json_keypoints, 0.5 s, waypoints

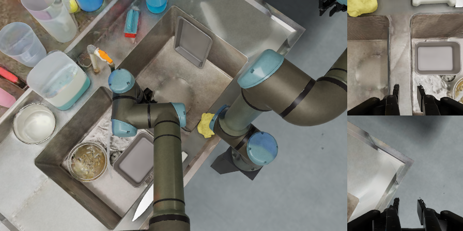R 117 -790 576, 0 0 -100, -86 -50 0, 31. L 444 -101 427, -11 -4 -99, 2 100 -4, 31. Camera 171 46 1575, 14 -17 -98, -78 -63 0
{"right": {"points": [116.5, -790.2, 696.5, 138.6, -777.3, 576.5, 94.6, -803.0, 576.5]}, "left": {"points": [456.8, -96.0, 545.9, 444.2, -75.7, 425.6, 443.4, -126.2, 427.8]}}

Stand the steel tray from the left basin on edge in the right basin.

{"right": {"points": [116.4, -790.2, 696.3, 138.6, -777.2, 576.3, 94.3, -803.0, 576.3]}, "left": {"points": [503.0, -10.9, 413.2, 483.4, 3.9, 293.1, 482.5, -46.8, 297.7]}}
